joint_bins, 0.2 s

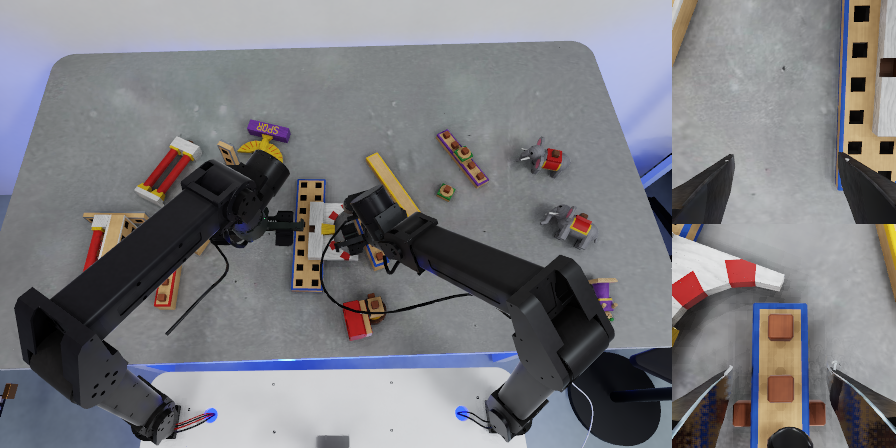R joints 37 102 62 -19 10 15, 355 -78 34, 47 16 -86, 32 -95 0, 54. L joints -30 99 84 -67 -6 -30, 305 132 122, 16 1 -99, -3 -100 -2, 63. Camera 5 -8 847, 41 0 -91, -1 -100 0

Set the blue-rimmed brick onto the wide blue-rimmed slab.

127 132 129 132 128 127 154 128 128 128 128 128 128 182
